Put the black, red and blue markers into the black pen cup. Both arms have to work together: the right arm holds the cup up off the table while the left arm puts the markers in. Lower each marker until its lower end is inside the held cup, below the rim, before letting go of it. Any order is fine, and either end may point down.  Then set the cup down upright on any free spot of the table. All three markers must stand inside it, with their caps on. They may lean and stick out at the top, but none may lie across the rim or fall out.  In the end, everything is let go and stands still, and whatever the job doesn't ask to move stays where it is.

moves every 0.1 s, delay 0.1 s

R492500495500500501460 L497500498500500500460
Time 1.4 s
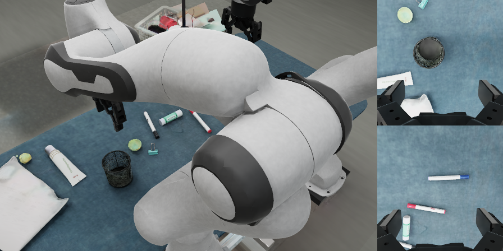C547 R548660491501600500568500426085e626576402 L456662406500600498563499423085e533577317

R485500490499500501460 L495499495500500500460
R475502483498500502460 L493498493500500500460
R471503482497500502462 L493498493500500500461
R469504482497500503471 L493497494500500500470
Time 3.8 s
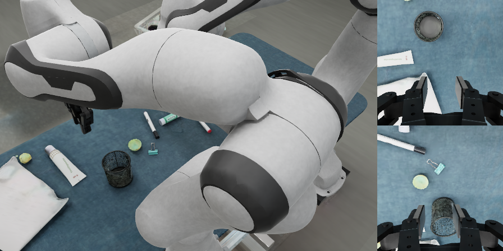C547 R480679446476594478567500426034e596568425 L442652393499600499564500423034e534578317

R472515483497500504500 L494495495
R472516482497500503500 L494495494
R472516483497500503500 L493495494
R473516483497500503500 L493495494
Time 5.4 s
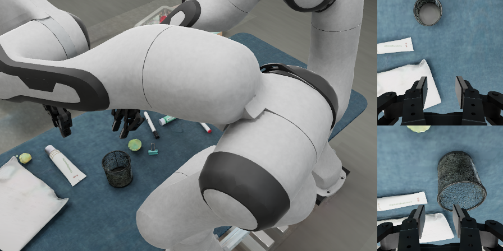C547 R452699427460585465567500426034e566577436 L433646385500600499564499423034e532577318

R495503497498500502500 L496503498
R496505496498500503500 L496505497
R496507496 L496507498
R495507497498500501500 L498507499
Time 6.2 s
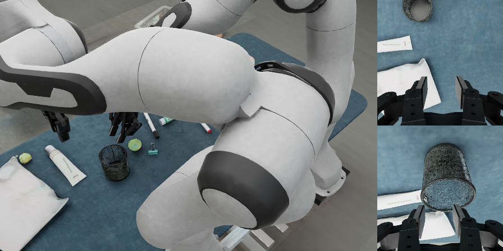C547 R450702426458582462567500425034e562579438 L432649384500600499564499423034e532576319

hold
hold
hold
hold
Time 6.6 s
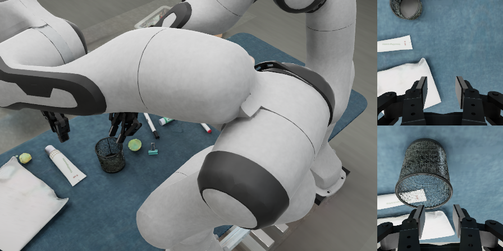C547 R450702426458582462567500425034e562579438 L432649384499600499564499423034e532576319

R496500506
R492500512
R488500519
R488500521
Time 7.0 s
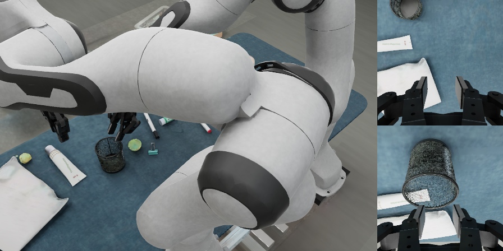C547 R447702431458582462567500425034e561580440 L432649384499600499564499423034e532576319

R487501521500499500500
R487502520
R486509515
R486513510
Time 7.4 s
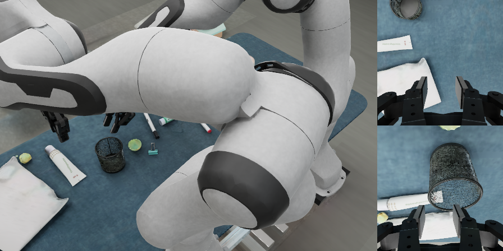C547 R442703438458582461567500426034e557583443 L432649384499600499564499423034e532576319

R486519498
R486521493
R488521490
R489518492
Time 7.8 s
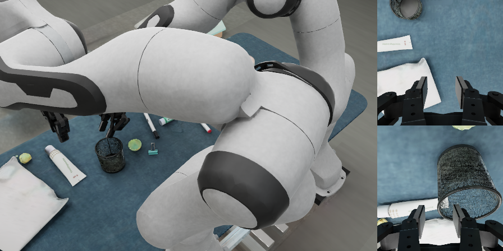C547 R437711436458582461567499426034e551588445 L432649384499600499564499423034e532576319

R492512495
R493509496
R495506497500500501489
R496504498500500501489
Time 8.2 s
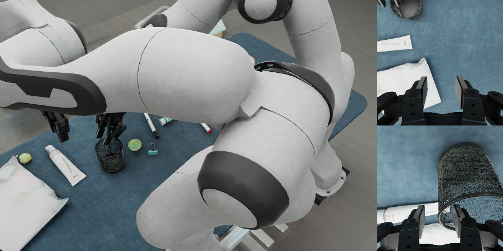C547 R435715434458582461567500426030e547592446 L432649384499600499564499423034e532576319

R498502499500501501470
R499501500500501500478
R499501500500500500480
R500501500501500500489
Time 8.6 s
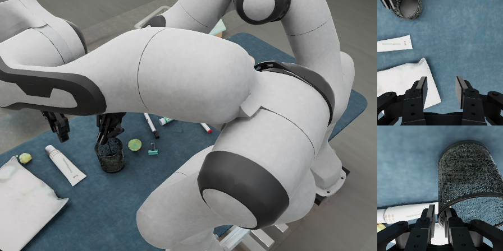C547 R434716434457582461567500426007e547592446 L432649384499600499564499423034e532576319

R500495500501500500494 L504501508500502500500
R500488500501500500494 L508501516500505500500
R504477502500500499494 L514504527500509501500
R507470505 L517507530500512501500
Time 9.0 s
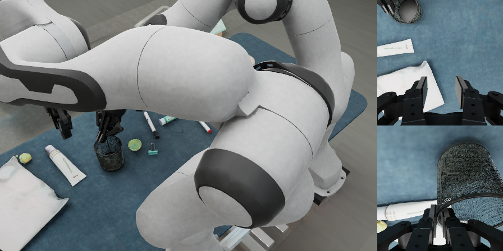C547 R434712434457582462567501426007e550590445 L434649390499600498557499418034e531576318

R514469510 L517510530501513501500
R518471513500500500494 L516511529501512500500
R514485509 L509506517501507500500
R515487510499501501494 L511508518500507500500
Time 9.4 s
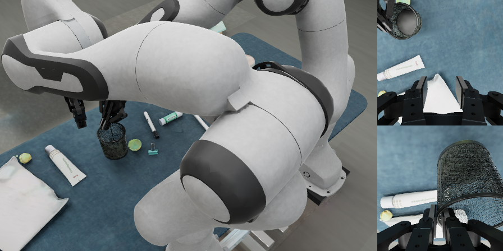C547 R440700439457582462567501426007e558583443 L440653400498600499543500410034e528575318

R518487512 L513510522501511501500
R527481520500501502494 L518516531500513501500
R529481520500501502494 L516517529500513501500
R528488518499501502494 L514516526501513500500
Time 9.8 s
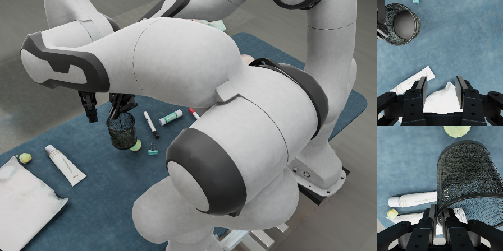C547 R449694446454580462565502424007e566578442 L446659410496600499526500403034e525574320

R528492518499501502494 L515516526501512500500
R528492521499501502494 L516518527501512501500
R529492521499502502494 L516518528501513501500
R529495520499501502494 L515519526501513501500
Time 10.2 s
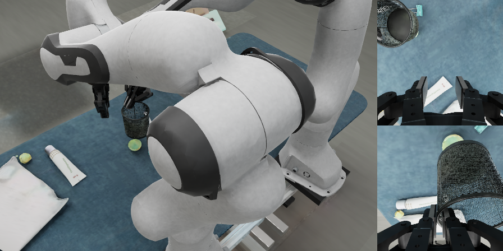C547 R460692454452579462564502423007e575574440 L452666421494600501507502400034e520572325

R529496520500501502494 L514519524500513501500
R529497520499501502494 L514520525500513501500
R529497520499501502494 L515520525501513501500
R528498521499501502494 L514521525501513500500
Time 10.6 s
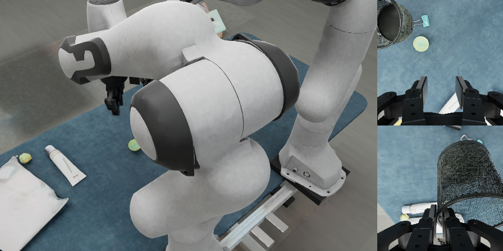C547 R472691463449577463562503422007e581571438 L457674432493600503487502401034e515570331

R528500521500502502494 L514521524501512500500
R528501520499502502494 L514522524500512500500
R529501519499501502494 L513521524501513501500
R528501521499501503494 L513522523501513501500
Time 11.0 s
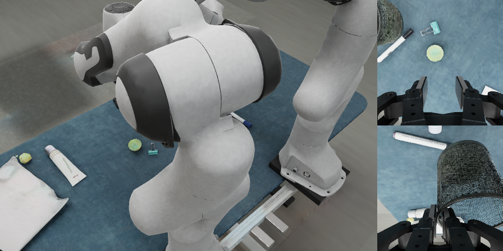C547 R484692472446576463560504420007e586570437 L462683441493600505468502405034e510569341

R528502521 L512523523501513501500
R528503520500501502494 L513524523500513501500
R528503520499501502494 L512523524500513501500
R528504520 L511523522500513501500
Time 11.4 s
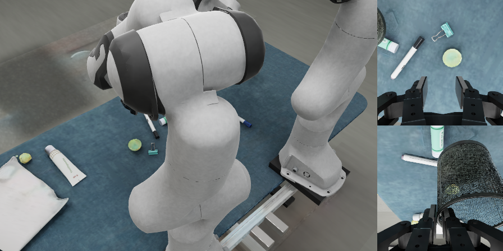C547 R495693481443574464558506419007e590569438 L467693450493600507450502414034e506569352

R527505519499501502494 L510524520500512501500
R523505517 L509523518501512501500
R521505515500501502494 L508521517501513501500
R518505514499501502494 L506518514501513501500
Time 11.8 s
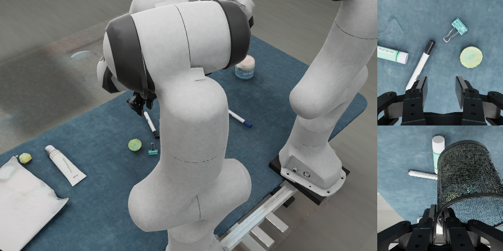C547 R506695489440572465557507418007e591569440 L471703458493599509434502425034e503571363

R517505513 L506517512500513501500
R515505511499501502494 L505516510500513501500
R512504510 L505514509500513501500
R507501505 L502507506501507500500
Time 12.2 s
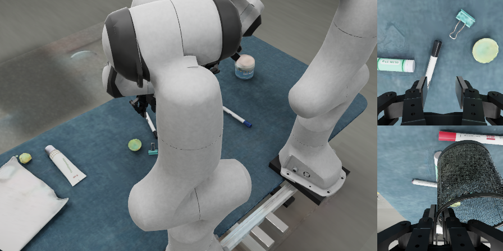C547 R512698494438571466555508417007e592570442 L473710462493599510420500440034e501573370

R506501504500501502494 L502506504501507500500
R506501505 L502507504500509500500
R507502505 L503508503500507500500
R505502504499501501494 L502507504500507500500
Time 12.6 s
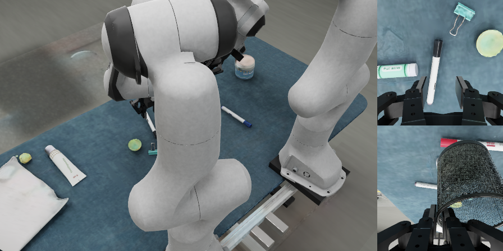C547 R515698496436569467554509416007e592570443 L473713463494599511414500449034e500574374

R503501503 L501504503501508501500
R505501505499501502494 L501506503501508500500
R505501505 L501508502500507500500
R505502505 L501507501500505500500
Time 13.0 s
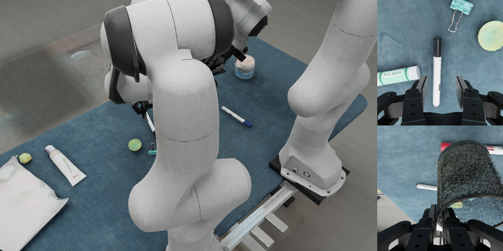C547 R517699498435568467552509415007e592570444 L473716464494599512408500460034e499576376

R503501503 L501503502
L501501502
hold
hold
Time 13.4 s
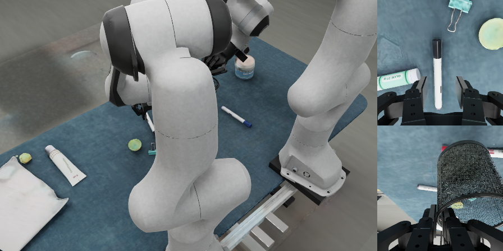C547 R518699498435568467552509415007e592570445 L473717464494599513408500461034e498576378

hold
L503507498
L505514494
L508524490
L510528488
L509527490
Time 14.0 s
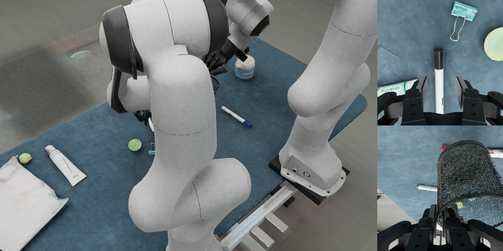C547 R518699498435568466553509415007e592570445 L476725461495599512408500461034e497578382

L506524492
L502516497
L500511500
L499506501500500500490
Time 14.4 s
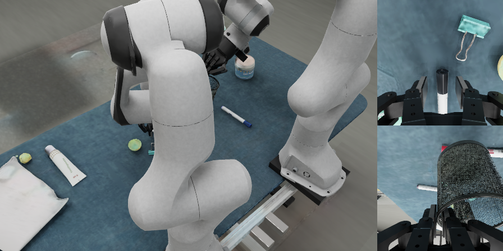C547 R518699498435568466553509415007e592570445 L478733459495599513408500461034e496582387

L499504501500500500490
L499502501500500500469
L499501501500500500476
L499501500500500500478
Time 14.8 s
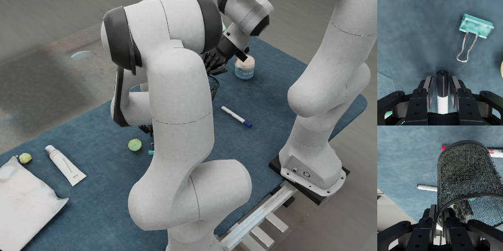C547 R518699498435568466553509415007e592570445 L478734459495599513408500461015e495583388

L500501500500500500485
L500494500500500500485
L500488500500500500485
L501473500499499499490
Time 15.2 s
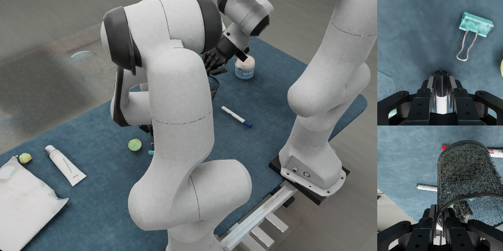C547 R518699498435568466553509415007e592570445 L477733459495599513408500461015e496581386

L503463499
L506458500498495494490
L508460500497491490490
L510462502497489486490
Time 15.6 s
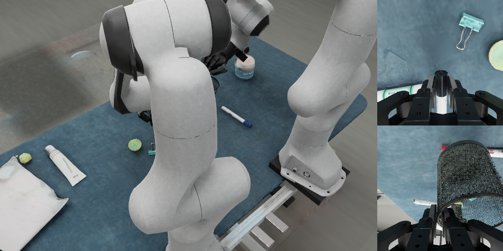C547 R518699498435568466553509415007e592570445 L479717460501599510412506454015e499575375

L510460504497488486490
L514461504496488485490
L514462505496488485490
L516463507496488485490
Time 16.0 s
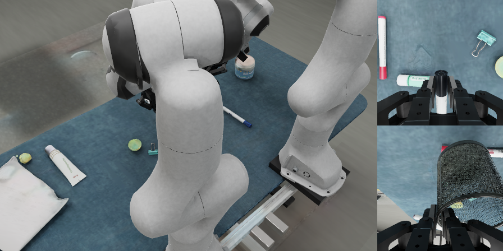C547 R518699498435568466553509415007e592570445 L483701462520598507425520437015e502572367

L518463508496488485490
L521463508496488485490
L521464509497488486490
L523467510497487486490
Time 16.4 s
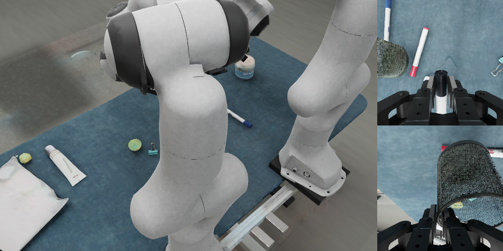C547 R518699498435568466553509415007e592570445 L491686465538592507443530424015e503571363

L524469511496487485490
L525471511496488485490
L525473512497488485490
L527476513497487485490
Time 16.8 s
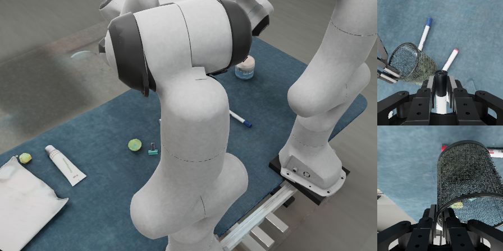C547 R518699498435568466553509415007e592570445 L500675470555583511465535413015e504571362

L529477512497487485490
L529479513497488486490
L529481514497488486490
L527485513496488486490
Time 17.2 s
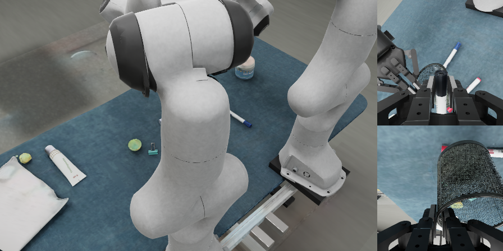C547 R518699498435568466553509415007e592570445 L512667476568571519490535407015e505570362

L526487512497487485490
L523490510497487485490
L521492509497487486490
L519494509497487487490
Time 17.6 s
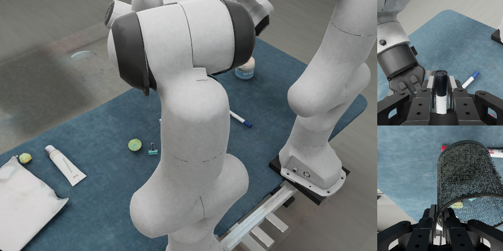C547 R518699498435568466553509415007e592570445 L520663480577557529515529405015e505570362

L518494508497487486490
L511497504499493492490
L509497503499493492490
L509494505497491490490
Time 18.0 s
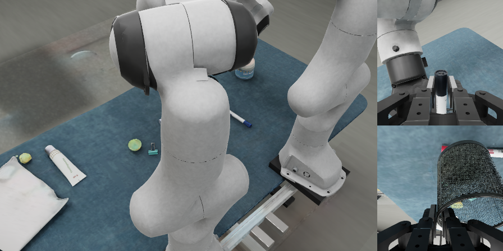C547 R518699498435568466553509415007e592570445 L525661483580547538532522408015e506570362

L510497503498492491490
L509498502499493493490
L507496504499492491490
L508498502498491490490
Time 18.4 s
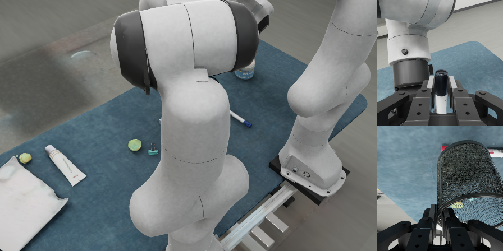C547 R518699498435568466553509415007e592570445 L528661485580537547545514412015e506570361

L508498502498493493490
L509497503499495495490
L507496503500497497490
L503499501
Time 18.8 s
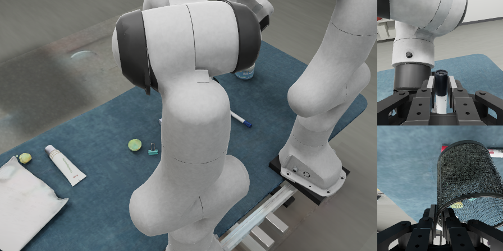C547 R518699498435568466553509415007e592570445 L531660486579532552552508415015e507570361

hold
L501498500
L501498500
L501498500
hold
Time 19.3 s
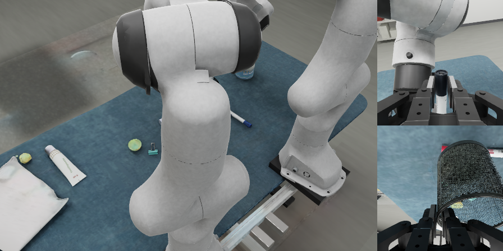C547 R518699498435568466553509415007e592570445 L531660486579532552553508415015e507570361

hold
hold
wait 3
L498508499
L496515498
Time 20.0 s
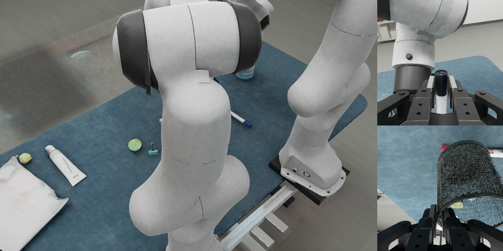C547 R518699498435568466553509415007e592570445 L531661486579531552553508415015e506571362

L494527498
L493531498
L492533498
L491532498500500499490
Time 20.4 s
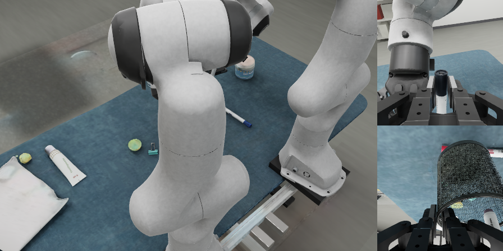C547 R518699498435568466553509415007e592570445 L528673484579532552553508415015e503572368

L492527499
L494524499
L496516500
L497512500
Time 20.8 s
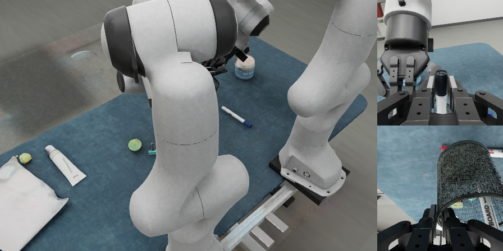C547 R518699498435568466553509415007e592570445 L526684483579531552553508415015e499575374

L497507501
L498505502
L499502502500500499516
L499501501499500500516
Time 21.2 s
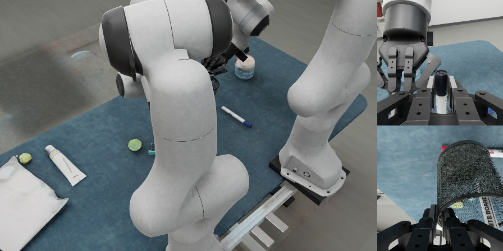C547 R518699498435568466553509415007e592570445 L525685483579531552553507415015e498575376

L499501501500500500516
L499501501500500500509
L496499498
L492498495
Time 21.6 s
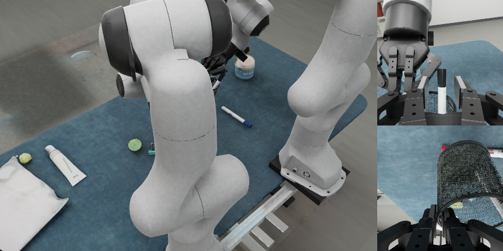C547 R518699498435568466553509415007e592570445 L525685483579531553553508416031e498575375

R503500503 L483495489
R506500505 L478491485
R508500508 L491493483499502503500
R508500508 L507498484500504505500
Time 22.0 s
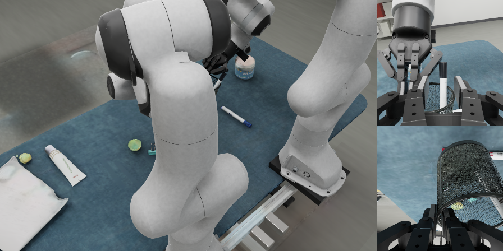C547 R520699500435568467552509415007e592570446 L517683478579532552553508415031e498574372

R508500508 L522506490500508510500
R508501508 L522510496500510514500
R508501508 L521511500500511516500
R508501509 L522510500501511516500
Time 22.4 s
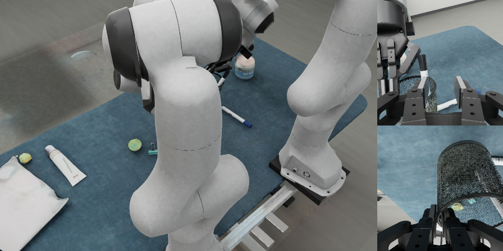C547 R523699503435568467552509415007e593571447 L527686475579545542538517409031e502573369

R508501508 L521511499501511516500
R508500508 L520512500500511516500
R508500508 L520512501500511516500
R508501508 L520512502500511516500
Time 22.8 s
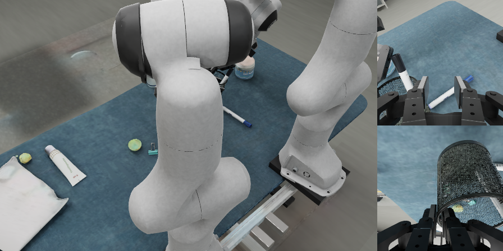C547 R527699506435568467552509415007e593571448 L537691475571564529515526405031e506573370

R508501508 L520514503501510516500
R508501508 L519514503501511516500
R508500509 L519515503500511516500
R509500509 L518514503500511516500
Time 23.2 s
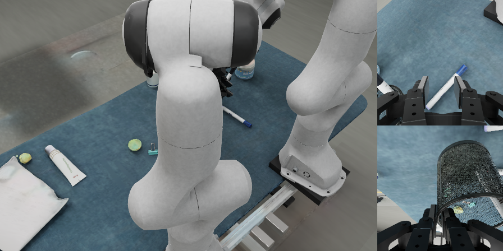C547 R530699509435568467552509415007e594571450 L544696475560577520495528404031e509574373

R509501508 L518515504501510516500
R508501507 L518516504501510516500
R508501508 L517517504501510517500
R508501508 L516517505501511517500
